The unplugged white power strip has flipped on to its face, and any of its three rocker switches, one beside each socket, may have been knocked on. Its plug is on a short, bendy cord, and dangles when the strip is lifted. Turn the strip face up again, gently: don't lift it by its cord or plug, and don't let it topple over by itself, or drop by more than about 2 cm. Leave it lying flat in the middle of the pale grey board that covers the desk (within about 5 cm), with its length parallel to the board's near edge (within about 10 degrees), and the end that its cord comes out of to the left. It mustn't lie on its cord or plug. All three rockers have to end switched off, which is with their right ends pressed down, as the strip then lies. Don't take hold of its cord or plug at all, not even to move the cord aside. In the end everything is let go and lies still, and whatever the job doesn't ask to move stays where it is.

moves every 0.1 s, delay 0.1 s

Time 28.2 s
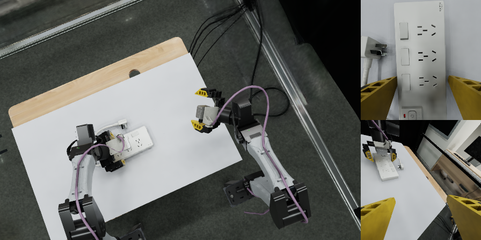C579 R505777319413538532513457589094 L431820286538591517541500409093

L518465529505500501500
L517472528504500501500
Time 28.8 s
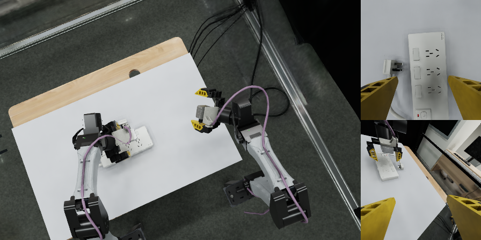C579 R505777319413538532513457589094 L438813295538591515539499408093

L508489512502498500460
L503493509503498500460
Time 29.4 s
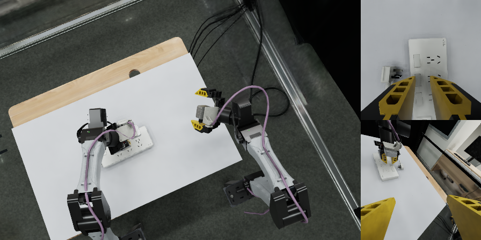C579 R505777319413538532513457589094 L441814296539591511539494408018

L499501510506499500490
L500501509506499500500
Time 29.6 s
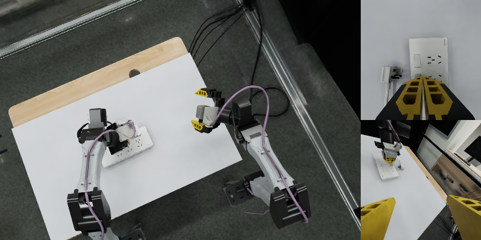C579 R505777319413538532513457589094 L441815296539592511540494408000

L499498510506499500500
L499494511506499500500
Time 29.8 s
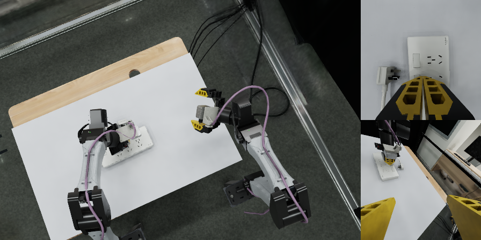C579 R505777319413538532513457589094 L441816296539592511540494408000

L499492511506499500500
L499491511506499500500
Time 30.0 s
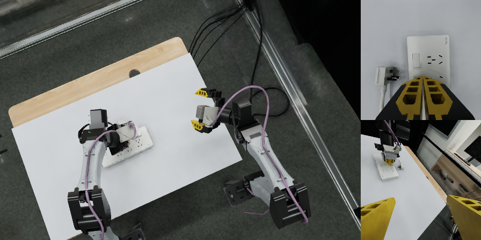C579 R505777319413538532513457589094 L441817296539592511540494408000

L499490511507499501500
L499490511507499501500
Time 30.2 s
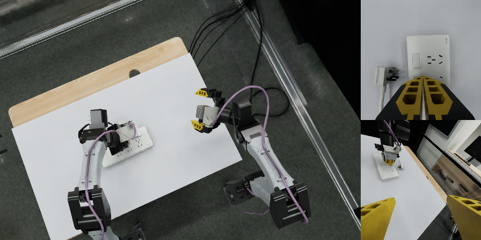C579 R505777319413538532513457589094 L441817296539592511540494408000

L499490510506499500500
L500491507505499500500
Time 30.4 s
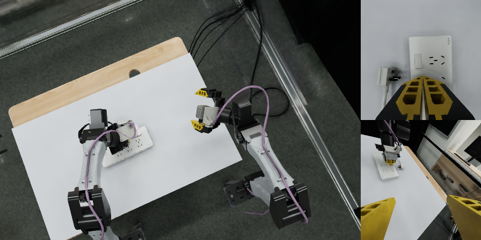C579 R505777319413538532513457589094 L441817297538591512540496408000

L500491505504499500500
L500492503
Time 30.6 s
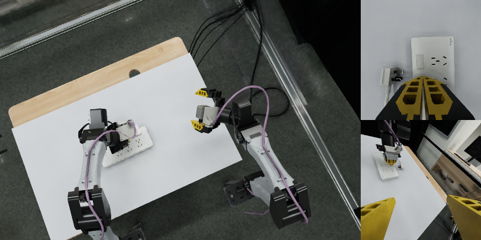C579 R505777319413538532513457589094 L441817298538591514540497409000

L501492501
L501494500
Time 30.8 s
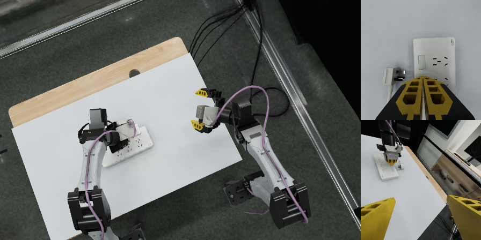C579 R505777319413538532513457589094 L441816299538591516541498409000

L501497499
hold
